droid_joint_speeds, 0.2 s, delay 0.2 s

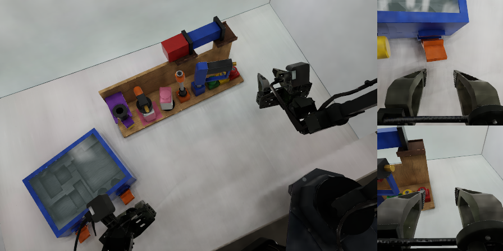R joints -17 16 65 -2 -61 2, 377 -385 141, 91 -23 -35, -26 -97 -3, 43. L joints -32 15 66 0 -23 -39, 252 138 39, 45 -26 -85, 3 -95 31, 42. Camera 153 15 763, 31 -17 -94, -51 -86 -1

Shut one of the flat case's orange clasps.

[0.00, 0.00, 0.00, 0.00, 0.00, 0.00, 0.36, 0.02, 0.00, -0.02, 0.02, 0.03, -0.02, 1.00]
